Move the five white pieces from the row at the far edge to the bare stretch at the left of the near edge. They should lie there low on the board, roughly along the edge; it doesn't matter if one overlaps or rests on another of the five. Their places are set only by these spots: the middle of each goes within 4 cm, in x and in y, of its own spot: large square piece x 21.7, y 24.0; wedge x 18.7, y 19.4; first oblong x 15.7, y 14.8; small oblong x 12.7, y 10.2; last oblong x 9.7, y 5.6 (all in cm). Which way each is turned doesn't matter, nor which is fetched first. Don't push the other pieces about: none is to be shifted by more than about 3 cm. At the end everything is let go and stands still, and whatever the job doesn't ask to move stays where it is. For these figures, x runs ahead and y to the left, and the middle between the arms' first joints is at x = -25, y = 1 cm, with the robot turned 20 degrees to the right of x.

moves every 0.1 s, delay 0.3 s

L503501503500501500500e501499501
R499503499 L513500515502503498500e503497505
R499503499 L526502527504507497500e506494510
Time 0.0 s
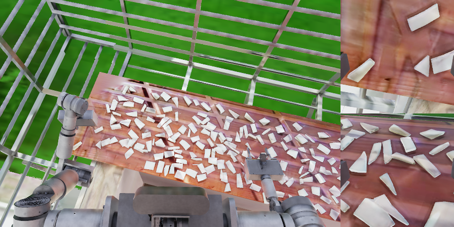C565 R610811351501541591600500499080e617781201 L403806374501600502600499500080e394783315

R499502500 L538503537505510496500e510491514
R499502500 L550505544506512494500e514488518
R499502499 L560505548507515494500e517485520
L568504549508516494500e519482522
L575504549509516493500e520480523
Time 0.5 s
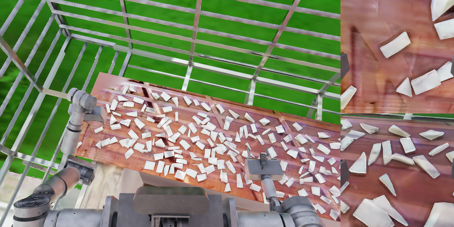C565 R610811351501541591600500499080e617781201 L416810385506600505599495487080e398780319

L577503546509516494500e521477523
L577502543510515495500e523475523
L575501541510515495500e523474522
L568500535510514496500e523473521
L562498532510512496500e521474518
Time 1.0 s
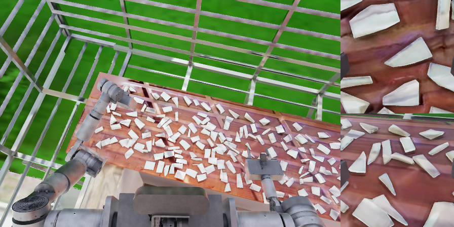C565 R610811351501541591600500499080e617781201 L450815407519597515591489459080e407772329

L553497529510510497500e520474516
L544496527510508498500e518476513
L535495523509507499500e516478511
L526494519507505499500e513481509
L517494515505503499500e510486506
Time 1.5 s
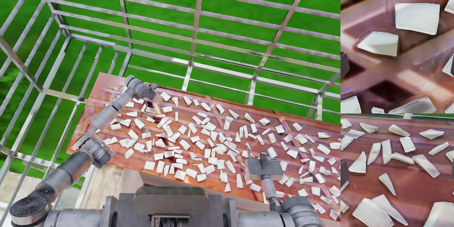C565 R610811351501541591600500499080e617781201 L488817426532591528575493434080e419759339

L509494510504502499500e506491504
L505495505e502496502
L501496503
L501495502
L500495503
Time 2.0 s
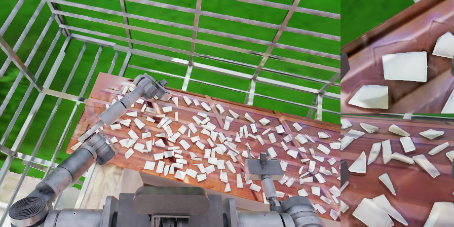C565 R610811351501541591600500499080e617781201 L498817433535587534569500428080e425752342

L500496503
L501496502
L501497501
L500498501
hold
hold
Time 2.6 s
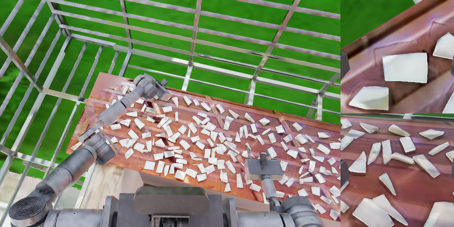C565 R610811351501541591600500499080e617781201 L498817433535587534569500428080e425752342

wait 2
L501513499498499501500e507498499
L502536495497497503500e517498497
L502539492497497504500e518500496
L502521493498499502500e510499498
L501505497
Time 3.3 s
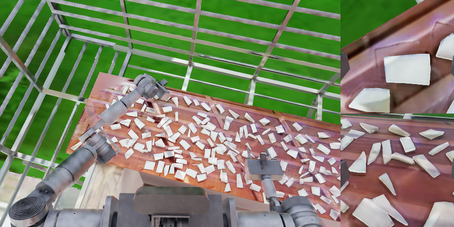C565 R610811351501541591600500499080e617781201 L498820434534588534571500429080e426751342

hold
hold
hold
L500500500500500500467
L500500500500500500467
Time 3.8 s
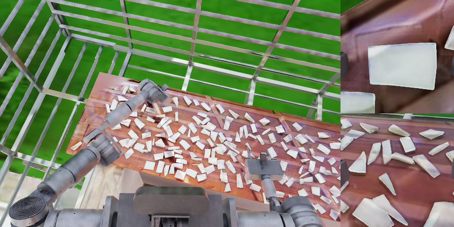C565 R610811351501541591600500499080e617781201 L499828432531589532572500430080e430751341

L500500500500500500486
L500500500500500500495
hold
hold
L500494500500500500506
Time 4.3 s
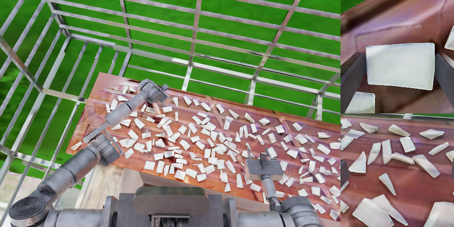C565 R610811351501541591600500499080e617781201 L499828432531589532572500430052e430751341

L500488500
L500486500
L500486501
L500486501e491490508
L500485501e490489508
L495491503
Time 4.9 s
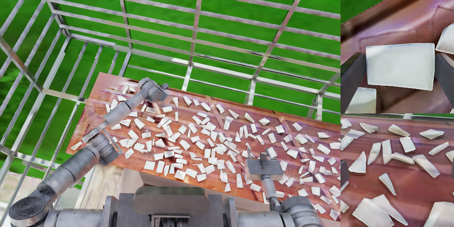C565 R610811351501541591600500499080e617781201 L499824431531589532572500430052e428751342

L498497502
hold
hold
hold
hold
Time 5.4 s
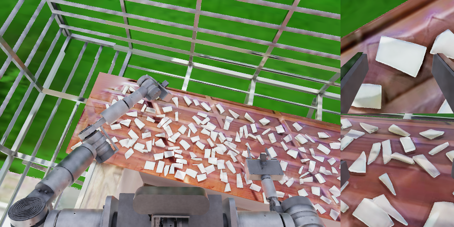C565 R610811351501541591600500499080e617781201 L499819432532589533572500430050e426748344

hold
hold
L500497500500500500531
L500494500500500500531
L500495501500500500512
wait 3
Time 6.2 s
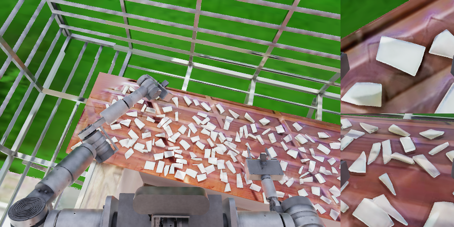C565 R610811351501541591600500499080e617781201 L499818432531589532572500430080e425748344

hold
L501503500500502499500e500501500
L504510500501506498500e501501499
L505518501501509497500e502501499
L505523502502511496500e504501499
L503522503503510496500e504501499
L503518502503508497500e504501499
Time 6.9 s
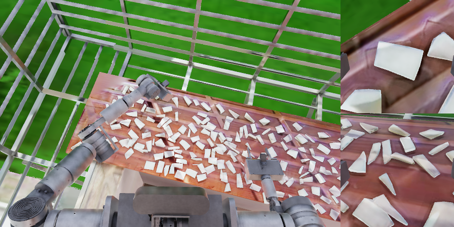C565 R610811351501541591600500499080e617781201 L500820432535588531567500426080e426748344

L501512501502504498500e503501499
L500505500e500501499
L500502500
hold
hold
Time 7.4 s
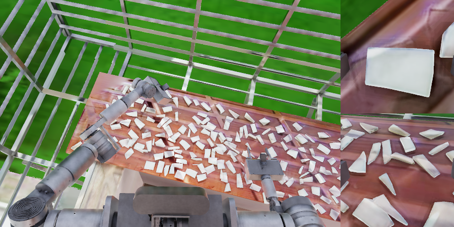C565 R610811351501541591600500499080e617781201 L502828434545584530555500417080e427748343

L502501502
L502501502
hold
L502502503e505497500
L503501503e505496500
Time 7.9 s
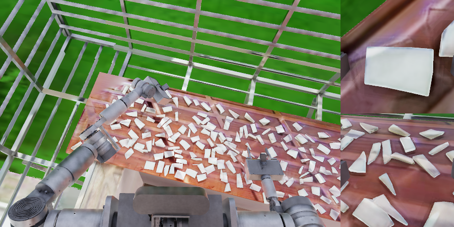C565 R610811351501541591600500499080e617781201 L502828433545585529555500417080e426748343

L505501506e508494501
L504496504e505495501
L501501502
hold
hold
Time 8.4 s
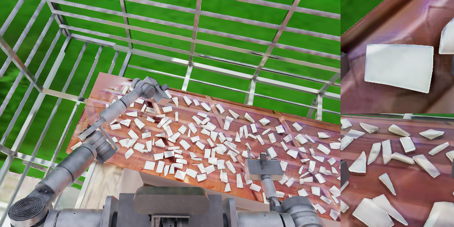C565 R610811351501541591600500499080e617781201 L502828433545584529555500417080e426749343

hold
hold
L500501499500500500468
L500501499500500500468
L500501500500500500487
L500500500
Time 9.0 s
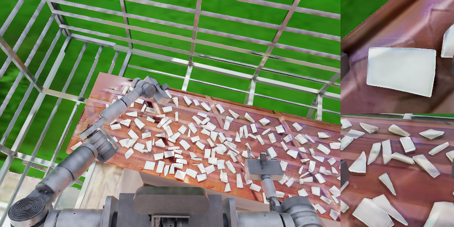C565 R610811351501541591600500499080e617781201 L502828434545584530555500417080e427748343

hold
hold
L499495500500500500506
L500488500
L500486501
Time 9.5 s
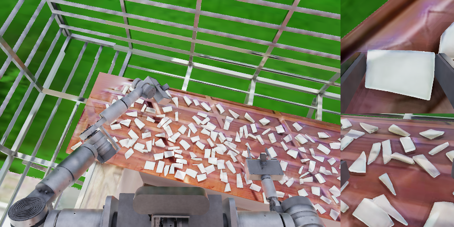C565 R610811351501541591600500499080e617781201 L502828433545584530555500417053e426748343

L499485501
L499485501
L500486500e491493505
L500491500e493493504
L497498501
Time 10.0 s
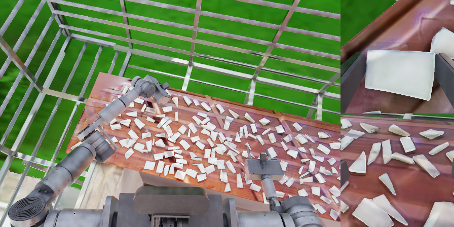C565 R610811351501541591600500499080e617781201 L502824433545584529555499417053e424749344

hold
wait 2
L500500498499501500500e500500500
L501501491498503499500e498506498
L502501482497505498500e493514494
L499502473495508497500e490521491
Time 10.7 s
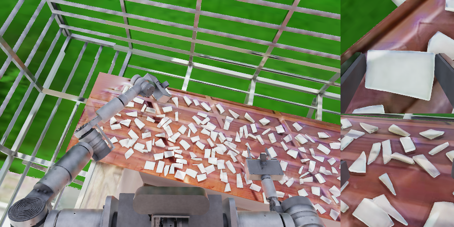C565 R610811351501541591600500499080e617781201 L502820433545584529555499416053e421748345

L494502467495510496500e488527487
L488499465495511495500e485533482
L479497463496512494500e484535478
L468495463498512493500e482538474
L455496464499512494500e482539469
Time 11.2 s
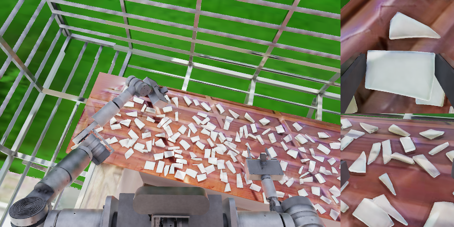C565 R610811351501541591600500499080e617781201 L501819420552584516541491409052e417756340

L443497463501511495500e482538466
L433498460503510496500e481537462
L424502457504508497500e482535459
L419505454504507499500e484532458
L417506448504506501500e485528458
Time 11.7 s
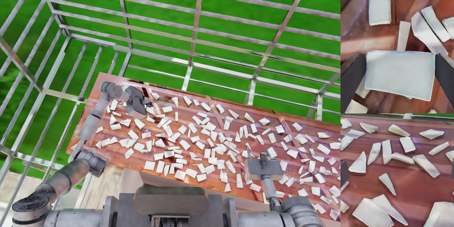C565 R610811351501541591600500499080e617781201 L482816402562579501518487403052e410773328

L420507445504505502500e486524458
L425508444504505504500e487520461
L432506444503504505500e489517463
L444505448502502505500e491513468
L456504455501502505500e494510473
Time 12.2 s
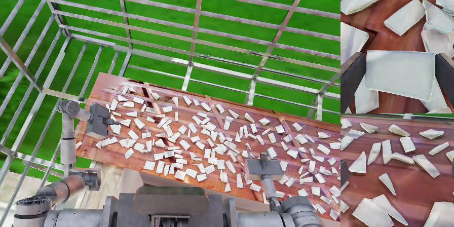C565 R610811351501541591600500499080e617781201 L435817373561579497500495400052e401790305

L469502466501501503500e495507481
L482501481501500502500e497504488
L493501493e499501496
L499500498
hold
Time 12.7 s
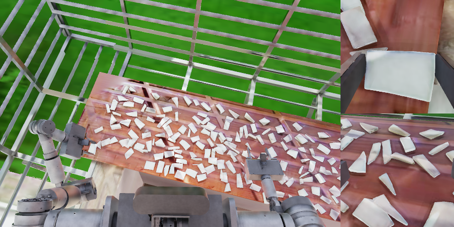C565 R610811351501541591600500499080e617781201 L412819351555583496496499400052e397795292

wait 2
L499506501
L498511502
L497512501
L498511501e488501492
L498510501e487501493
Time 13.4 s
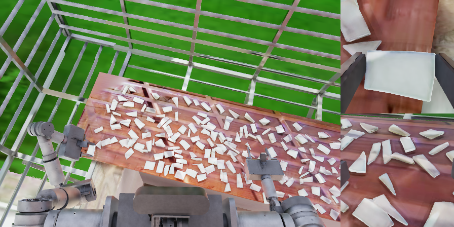C565 R610811351501541591600500499080e617781201 L410820349554584497495499400052e396796290

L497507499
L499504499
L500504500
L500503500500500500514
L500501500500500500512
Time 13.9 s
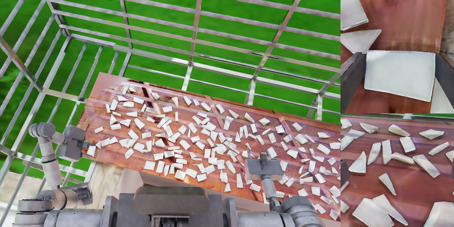C565 R610811351501541591600500499080e617781201 L409825350554584497496499400052e393796287

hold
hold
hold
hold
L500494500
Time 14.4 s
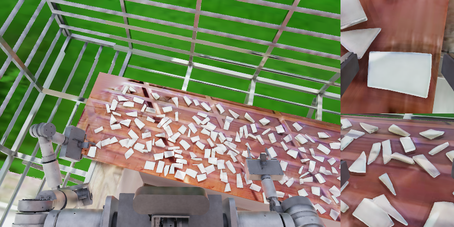C565 R610811351501541591600500499080e617781201 L409826350554584497496499400065e392796287

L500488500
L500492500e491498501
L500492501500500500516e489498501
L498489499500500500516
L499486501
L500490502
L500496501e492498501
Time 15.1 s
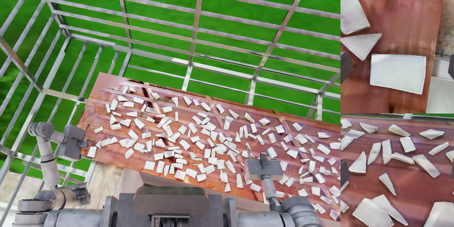C565 R610811351501541591600500499080e617781201 L409822349555584496496498400078e390796287

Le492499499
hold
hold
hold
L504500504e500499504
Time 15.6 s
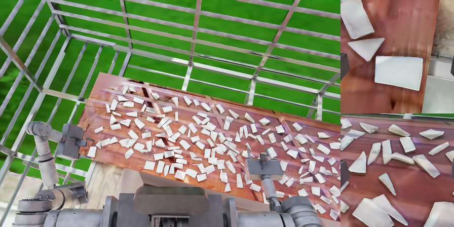C565 R610811351501541591600500499080e617781201 L409818350555584497496499400080e388795289

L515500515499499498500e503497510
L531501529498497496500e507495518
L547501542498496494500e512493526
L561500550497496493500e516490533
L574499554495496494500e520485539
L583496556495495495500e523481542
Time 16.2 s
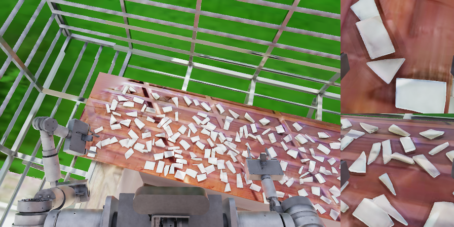C565 R610811351501541591600500499080e617781201 L418819358558581497499497400080e391793294

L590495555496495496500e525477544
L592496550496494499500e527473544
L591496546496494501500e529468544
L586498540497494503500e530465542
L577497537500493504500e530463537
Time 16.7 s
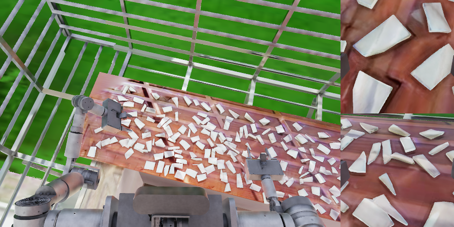C565 R610811351501541591600500499080e617781201 L460819387565576498511488401080e402784313

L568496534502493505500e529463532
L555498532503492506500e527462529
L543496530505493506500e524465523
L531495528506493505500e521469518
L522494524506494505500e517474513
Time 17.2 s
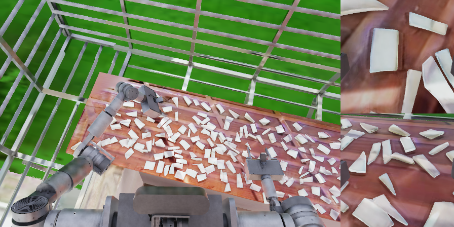C565 R610811351501541591600500499080e617781201 L501820408560580507528487405080e417767333

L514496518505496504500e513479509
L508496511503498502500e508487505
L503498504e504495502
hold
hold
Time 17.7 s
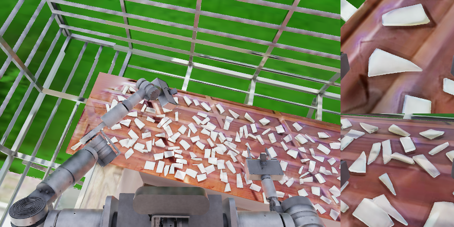C565 R610811351501541591600500499080e617781201 L514818421552583521539499408080e426753341

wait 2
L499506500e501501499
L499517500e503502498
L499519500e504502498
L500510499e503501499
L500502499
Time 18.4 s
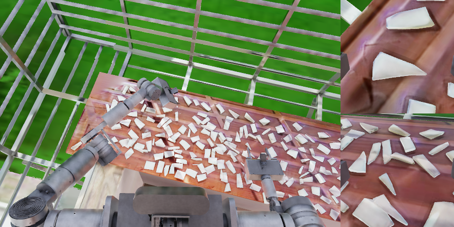C565 R610811351501541591600500499080e617781201 L514819422551583522540500408080e427752341

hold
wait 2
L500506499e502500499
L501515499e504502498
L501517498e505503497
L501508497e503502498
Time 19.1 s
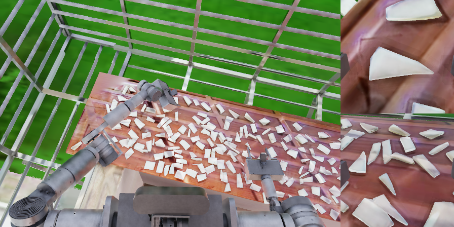C565 R610811351501541591600500499080e617781201 L514823422551583522540500408080e428753341

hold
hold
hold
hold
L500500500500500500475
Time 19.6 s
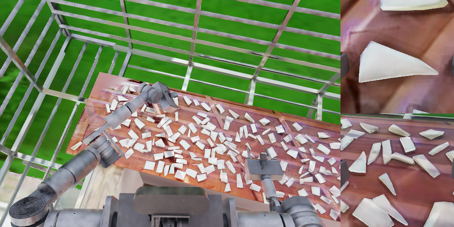C565 R610811351501541591600500499080e617781201 L514828422551583522539500408080e429753340

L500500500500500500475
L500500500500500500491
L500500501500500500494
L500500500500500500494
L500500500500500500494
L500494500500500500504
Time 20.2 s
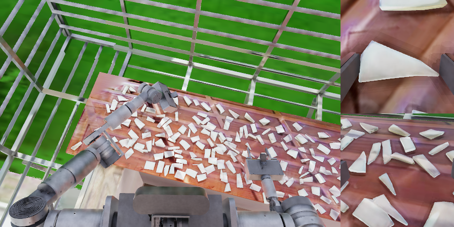C565 R610811351501541591600500499080e617781201 L514828421551583522540500408062e429754340

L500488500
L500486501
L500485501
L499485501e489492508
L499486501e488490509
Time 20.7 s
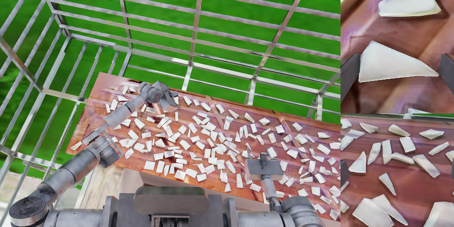C565 R610811351501541591600500499080e617781201 L515825421551583521539499408062e428753340

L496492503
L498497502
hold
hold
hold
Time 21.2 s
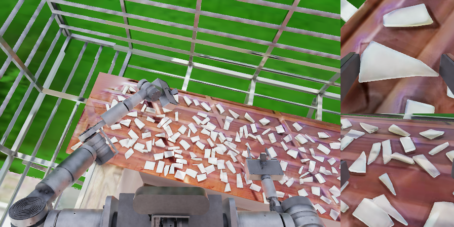C565 R610811351501541591600500499080e617781201 L514819421551583522539500408061e425751342

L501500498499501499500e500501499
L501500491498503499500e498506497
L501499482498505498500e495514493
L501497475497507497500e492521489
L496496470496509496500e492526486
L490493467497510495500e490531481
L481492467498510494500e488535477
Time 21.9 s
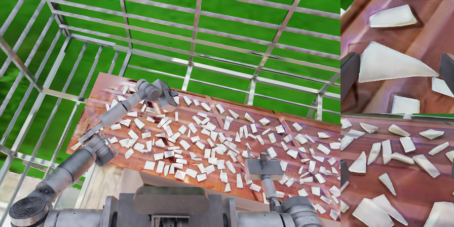C565 R610811351501541591600500499080e617781201 L515818416554583516534496406061e424755340

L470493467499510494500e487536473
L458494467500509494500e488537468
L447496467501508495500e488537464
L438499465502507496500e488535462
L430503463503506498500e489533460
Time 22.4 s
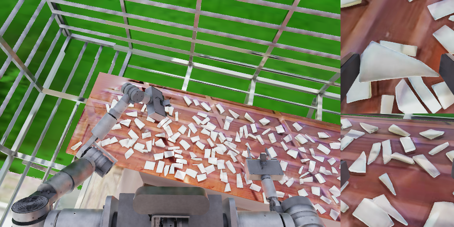C565 R610811351501541591600500499080e617781201 L507814400562578502515491402061e419769331

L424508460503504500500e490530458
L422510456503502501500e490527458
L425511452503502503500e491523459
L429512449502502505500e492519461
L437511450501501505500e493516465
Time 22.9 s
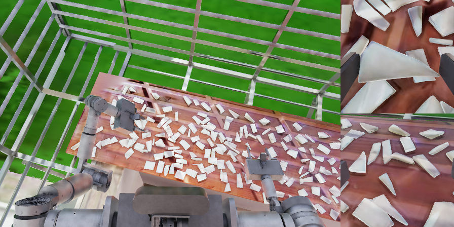C565 R610811351501541591600500499080e617781201 L468814378565576496499496400061e412787309

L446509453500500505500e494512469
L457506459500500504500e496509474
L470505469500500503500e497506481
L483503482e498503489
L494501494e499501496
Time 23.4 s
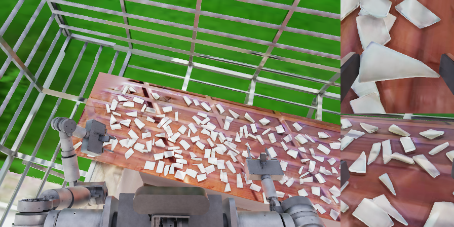C565 R610811351501541591600500499080e617781201 L436818355559581496495499400061e409796292

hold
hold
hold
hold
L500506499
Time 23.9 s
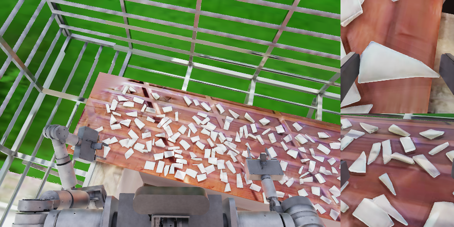C565 R610811351501541591600500499080e617781201 L427819346557582496495499400061e408798287

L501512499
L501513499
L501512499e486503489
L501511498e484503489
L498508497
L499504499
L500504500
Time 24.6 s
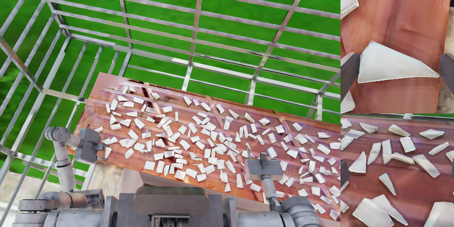C565 R610811351501541591600500499080e617781201 L428824346557582497495499400061e405799283

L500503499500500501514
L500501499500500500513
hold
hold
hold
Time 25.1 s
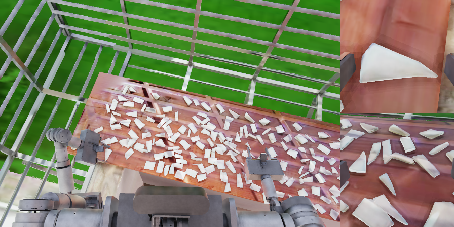C565 R610811351501541591600500499080e617781201 L427827346556582496495499400072e403799281

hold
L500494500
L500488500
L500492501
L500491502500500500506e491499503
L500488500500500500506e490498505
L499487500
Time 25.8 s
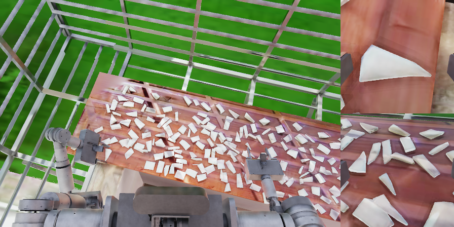C565 R610811351501541591600500499080e617781201 L427825345557582496495498400075e403799282

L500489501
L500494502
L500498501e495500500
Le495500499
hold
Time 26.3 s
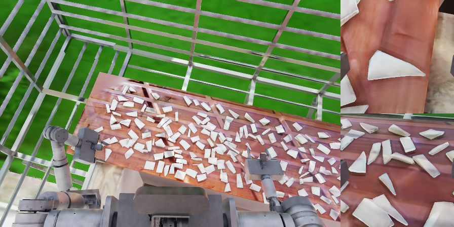C565 R610811351501541591600500499080e617781201 L427819346557582496495498400080e401798284

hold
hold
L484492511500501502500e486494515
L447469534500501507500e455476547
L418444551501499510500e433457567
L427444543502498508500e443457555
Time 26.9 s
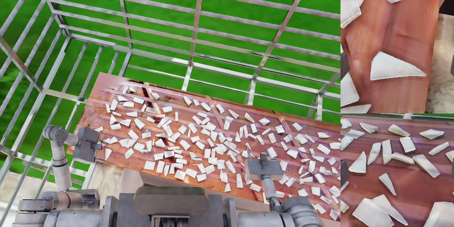C565 R610811351501541591600500499080e617781201 L427819346557582496495499400080e400798285

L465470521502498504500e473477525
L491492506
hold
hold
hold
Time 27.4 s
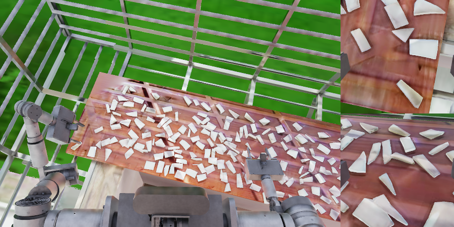C565 R610811351501541591600500499080e617781201 L400800362548588497496499400080e378784307

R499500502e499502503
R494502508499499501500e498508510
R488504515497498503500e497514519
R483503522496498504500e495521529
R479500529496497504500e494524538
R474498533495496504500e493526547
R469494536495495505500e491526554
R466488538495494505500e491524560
